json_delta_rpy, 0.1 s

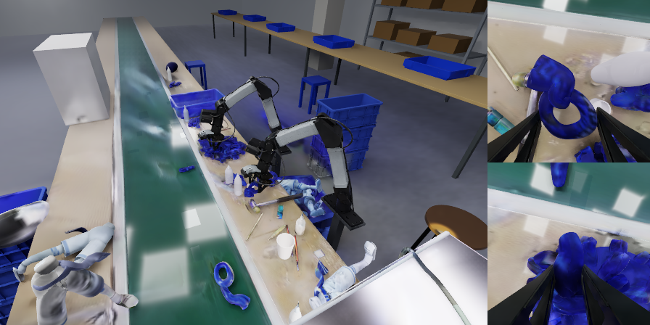R 411 -348 78, 27 8 -96, 22 -97 -1, 38. L 325 67 75, 38 6 -92, 16 -99 0, 75. Camera 727 929 878, -30 -76 -57, -93 37 -1

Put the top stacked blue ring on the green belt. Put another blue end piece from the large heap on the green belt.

{"right": {"position": {"x": 19.2, "y": -1.2, "z": -1.7}, "rotation": {"roll": 0.0, "pitch": 0.1, "yaw": -2.1}, "grip": 0.00}, "left": {"position": {"x": 20.8, "y": 10.8, "z": -1.4}, "rotation": {"roll": 0.0, "pitch": -0.1, "yaw": -2.7}, "grip": 0.35}}
